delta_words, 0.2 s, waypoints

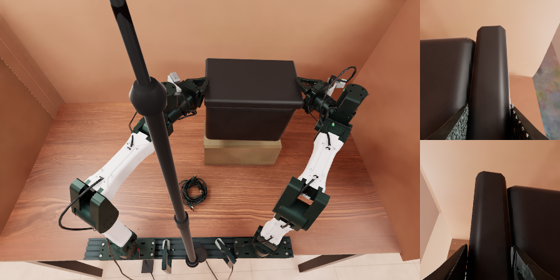R 301 547 601, -56 3 83, 13 99 6, 38. L -10 544 594, 61 3 79, 12 -99 -6, 37. Camera 1002, 1 83 56, 100 -1 0

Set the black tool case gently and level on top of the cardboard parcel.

R right 8 down 43 away 13 tipnear 3 tipleft 1 close 38 L right 7 down 46 away 9 tipnear 3 ccw 2 tipleft 2 close 37
